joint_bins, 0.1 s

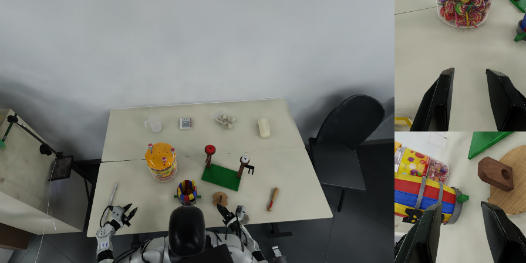R joints 33 -42 3 -32 94 9 18, 196 -142 64, 85 49 -20, 5 -45 -89, 35. L joints 34 63 25 -1 -57 -9 -51, 211 280 74, 77 -54 -34, -56 -83 6, 30. Camera -106 -13 1159, 57 -3 -82, -5 -100 0

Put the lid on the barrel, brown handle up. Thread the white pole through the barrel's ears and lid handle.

129 130 129 126 123 126 125 107 128 128 129 133 128 127 126 93
